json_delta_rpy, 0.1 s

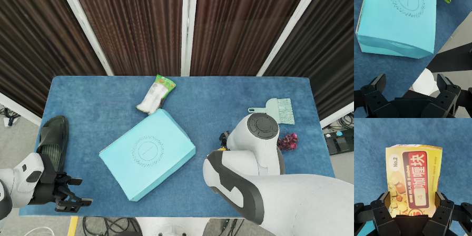R 435 -175 76, 0 1 -100, -84 -54 -1, 68. L 267 281 172, 5 -58 -81, -59 -67 44, 85. Camera 256 -8 868, 36 4 -93, 9 -100 -1

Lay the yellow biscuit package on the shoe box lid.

{"right": {"position": {"x": -0.7, "y": 11.6, "z": 16.5}, "rotation": {"roll": 0.1, "pitch": 0.0, "yaw": 0.3}, "grip": 0.34}, "left": {"grip": 1.00}}
